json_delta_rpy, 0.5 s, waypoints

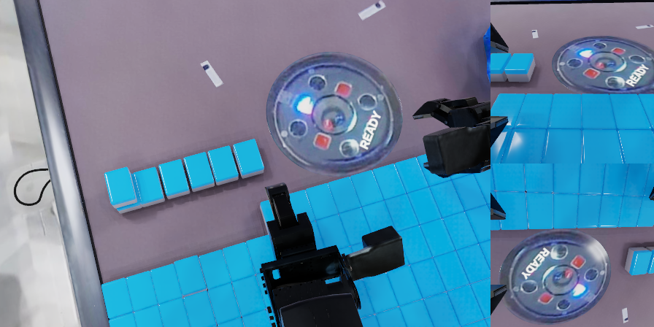R 407 -275 100, 37 34 -86, 92 0 39, 65. L 368 -40 70, 74 -4 -67, -68 -3 -74, 65. Camera 158 64 925, 32 -8 -94, -25 -97 0

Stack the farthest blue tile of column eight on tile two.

{"right": {"position": {"x": 0.0, "y": 0.2, "z": -0.1}, "grip": 0.62}, "left": {"position": {"x": -2.2, "y": 0.9, "z": -9.2}, "rotation": {"roll": 0.7, "pitch": 0.7, "yaw": 0.0}, "grip": 0.62}}
